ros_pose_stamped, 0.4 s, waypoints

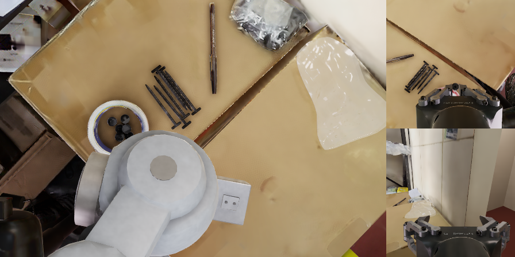R 420 -342 180, 93 26 -28, 27 -96 1, 102. L 523 152 96, 0 -3 -100, -98 19 0, 14. Camera 593 151 720, -3 -7 -100, 2 -100 7
right_pose: {position: {x: 0.4200, y: -0.3423, z: 0.1805}, orientation: {x: -0.791, y: -0.111, z: -0.596, w: 0.079}}
right_gripper: {position: 0.1018}
left_pose: {position: {x: 0.5233, y: 0.1522, z: 0.0964}, orientation: {x: 0.637, y: -0.771, z: 0.009, w: 0.009}}
left_gripper: {position: 0.0135}

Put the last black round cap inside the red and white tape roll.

left_pose: {position: {x: 0.5583, y: 0.2234, z: 0.0701}, orientation: {x: 0.657, y: -0.754, z: -0.001, w: 0.001}}
left_gripper: {position: 0.0000}
